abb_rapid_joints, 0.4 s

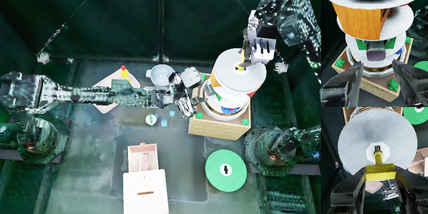R joints -39 -7 -28 2 126 147, 157 -249 422, -1 -1 -100, -100 6 1, 42. L joints 6 19 -10 45 22 -49, 117 -149 277, 35 -83 -43, -93 -38 -2, 47. Camera -232 -27 927, 41 2 -91, 5 -100 1
T_ROB_R: MoveAbsJ [-39.1,-7.5,-28.3,1.6,125.6,147.1], vmax, fine, tool0;
T_ROB_R: g_MoveTo 42.3;
T_ROB_L: MoveAbsJ [6.4,19.4,-9.7,44.6,22.1,-48.9], vmax, fine, tool0;
T_ROB_L: g_MoveTo 46.9;

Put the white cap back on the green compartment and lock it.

T_ROB_R: g_MoveTo 0.0;
T_ROB_L: MoveAbsJ [5.8,18.0,-7.7,46.5,24.1,-53.7], vmax, fine, tool0;
T_ROB_L: g_MoveTo 30.3;
